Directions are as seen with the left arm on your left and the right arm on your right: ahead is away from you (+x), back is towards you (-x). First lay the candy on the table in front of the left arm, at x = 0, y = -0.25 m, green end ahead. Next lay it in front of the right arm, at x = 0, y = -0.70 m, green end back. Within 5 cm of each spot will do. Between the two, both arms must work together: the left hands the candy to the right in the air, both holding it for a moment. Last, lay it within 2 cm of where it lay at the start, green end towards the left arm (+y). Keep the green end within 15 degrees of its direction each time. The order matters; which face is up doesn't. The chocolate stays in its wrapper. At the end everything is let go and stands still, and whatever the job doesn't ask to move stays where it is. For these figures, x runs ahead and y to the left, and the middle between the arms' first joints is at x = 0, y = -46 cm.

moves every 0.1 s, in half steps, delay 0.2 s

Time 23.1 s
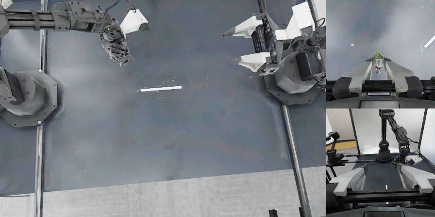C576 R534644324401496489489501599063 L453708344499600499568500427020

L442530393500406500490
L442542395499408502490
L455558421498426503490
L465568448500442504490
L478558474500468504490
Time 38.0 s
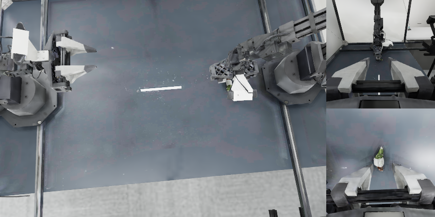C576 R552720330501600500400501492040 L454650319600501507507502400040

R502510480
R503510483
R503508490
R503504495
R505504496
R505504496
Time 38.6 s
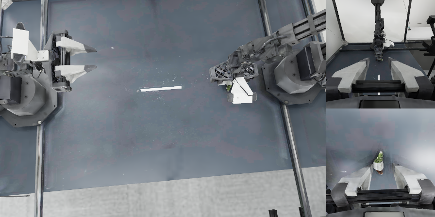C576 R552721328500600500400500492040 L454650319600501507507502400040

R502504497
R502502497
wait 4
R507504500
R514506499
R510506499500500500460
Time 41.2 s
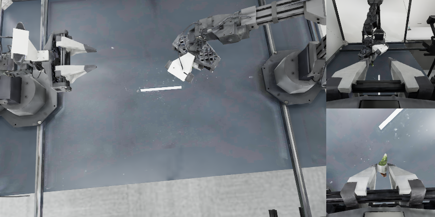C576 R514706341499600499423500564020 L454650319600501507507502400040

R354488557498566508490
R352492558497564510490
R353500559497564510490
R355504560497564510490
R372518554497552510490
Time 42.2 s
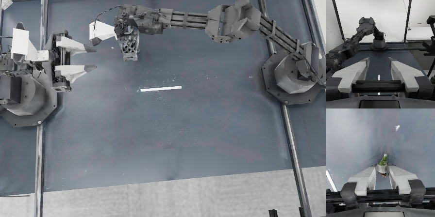C576 R464720359496600498490501600020 L454650319600501507507502400040

R486470513502502508490
R489468512502502508490
R489470512502502508490
R489470512502502508490
R490484510500502507490
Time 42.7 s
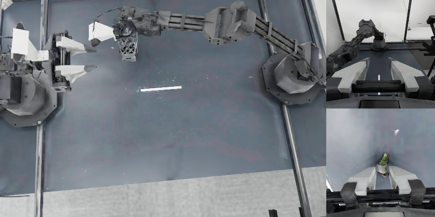C576 R463721359496600499491501600020 L454650319600501507507502400040

R491500508500502507490
R494502506
hold
R500496500
R500494500
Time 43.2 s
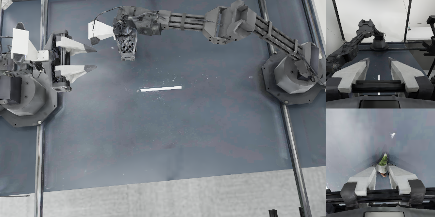C576 R461722360493600499492500600020 L454650319600501507507502400040

R503494499
R502494501
R500492500
R499494502
R499494502
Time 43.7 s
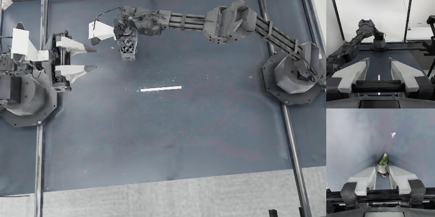C576 R462722360493600499492500600020 L454650319600501507507502400040

R498496499
R498496499
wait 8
R499498502500500500521
R500500500500498500521
R498498499500500500517
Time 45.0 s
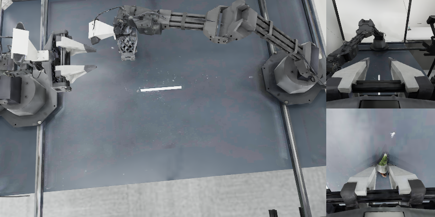C576 R462721360493600499492500600023 L454650319600501507507502400040

hold
hold
hold
hold
R503486499
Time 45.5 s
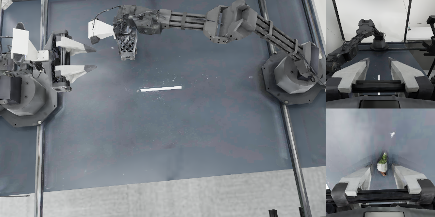C576 R462720360493600499492500600040 L454650319600501507507502400040

R504468500500500496500
R524430495501500491500
R541402493501500487500
R539408492502500489500
R532428493502500492500
R517462494
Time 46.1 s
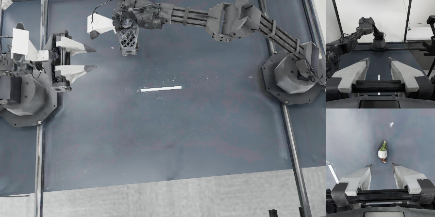C576 R467707360499600499492501600040 L454650319600501507507502400040

R508484493
R504498493
R502498492
R501496494
R501498494
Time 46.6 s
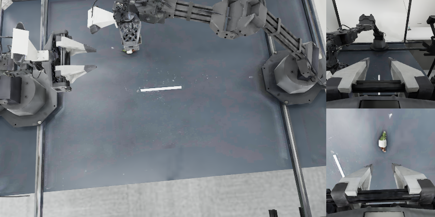C576 R469702360501600499492501600040 L454650319600501507507502400040

R501500494
R501500494
R500502496
hold
hold
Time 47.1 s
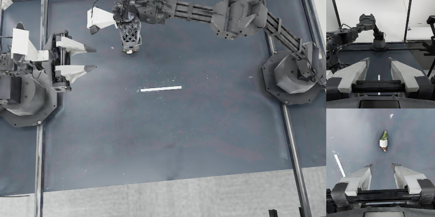C576 R469702359501600500492500600040 L454650319600501507507502400040

hold
hold
hold
hold
hold
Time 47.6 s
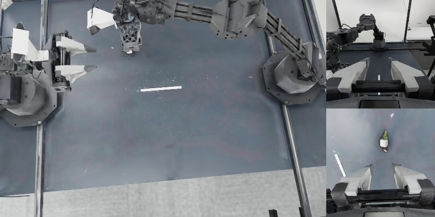C576 R469702359501600500492500600040 L454650319600501507507502400040

hold
hold
hold
hold
hold
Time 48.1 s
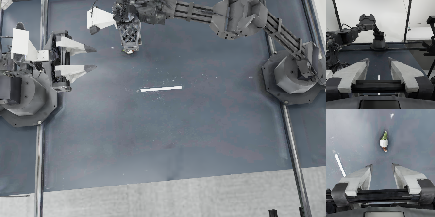C576 R469702359501600500492500600040 L454650319600501507507502400040

hold
R502504501
R502504501
R502504501
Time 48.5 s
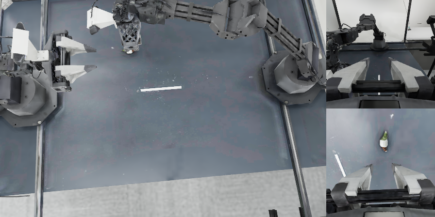C576 R469701359501600500492500600040 L454650319600501507507502400040

hold
R502504501
R502504501
done
